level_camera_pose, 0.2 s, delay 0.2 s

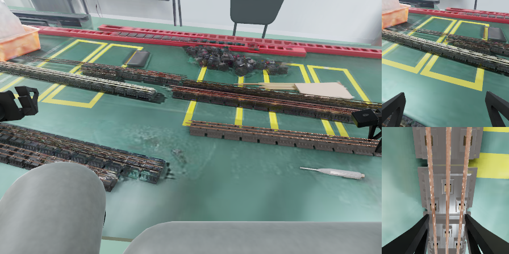R 534 420 343, 0 100 0, 14 0 99, 39. L -442 283 391, -17 26 95, 98 1 18, 89. Base. Camera 442, 0 72 70, 100 0 0
R633605336500600500514500599039 L390571348483526595598501518089 B500500500

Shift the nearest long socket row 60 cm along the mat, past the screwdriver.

R627602335501600499515501599000
